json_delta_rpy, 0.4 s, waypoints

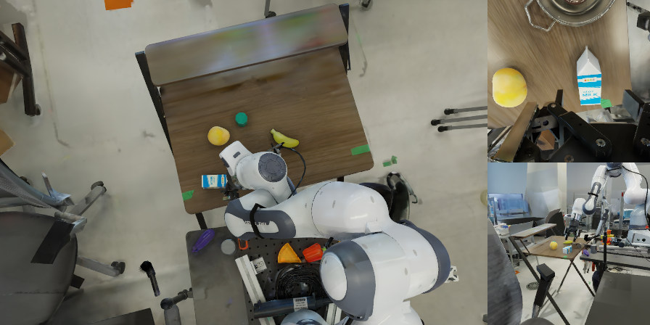R 467 181 89, 8 36 -93, -98 19 0, 79. Camera 283 130 1367, 18 -1 -98, -10 -100 -1

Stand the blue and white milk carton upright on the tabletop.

{"arm": {"position": {"x": 7.5, "y": 15.3, "z": -10.0}, "rotation": {"roll": 3.4, "pitch": -0.2, "yaw": 7.0}, "grip": 0.89}}
